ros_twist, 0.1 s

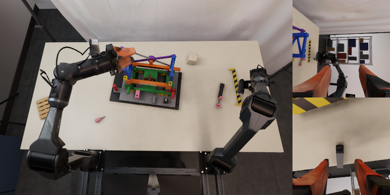R 344 -581 56, -11 -48 -87, 96 -27 3, 45. L 340 72 452, 42 -90 -15, 2 -16 99, 43. Camera 2 -3 980, 33 3 -94, 2 -100 -3

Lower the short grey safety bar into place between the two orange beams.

right_twist: {linear: {x: 0.000, y: 0.000, z: 0.000}, angular: {x: 0.00, y: 0.00, z: 0.00}}
right_gripper: {position: 0.044}
left_twist: {linear: {x: 0.000, y: 0.000, z: 0.000}, angular: {x: 0.00, y: 0.00, z: 0.00}}
left_gripper: {position: 0.044}
